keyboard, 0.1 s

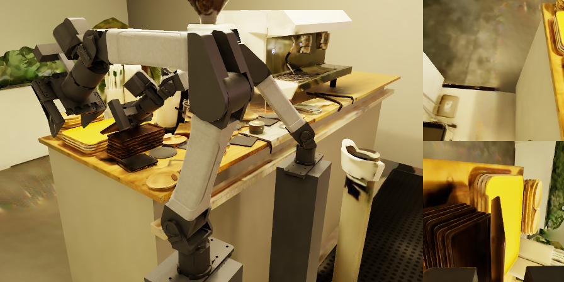R -265 345 1121, -67 54 51, -41 -84 34, 9. L -320 248 735, -63 64 44, 56 0 83, 74. Camera 481, 0 36 93, 100 0 0

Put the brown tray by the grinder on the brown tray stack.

R> x9
